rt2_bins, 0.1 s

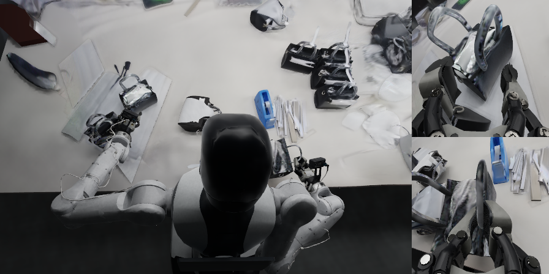R 207 -373 242, 90 31 -31, 21 -93 -30, 6. L 474 422 229, 96 -18 -22, -27 -84 -47, 58. Camera -45 52 1327, 32 0 -95, -1 -100 0

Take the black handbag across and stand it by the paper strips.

0 128 127 128 128 128 128 255 128 127 128 128 128 128 131
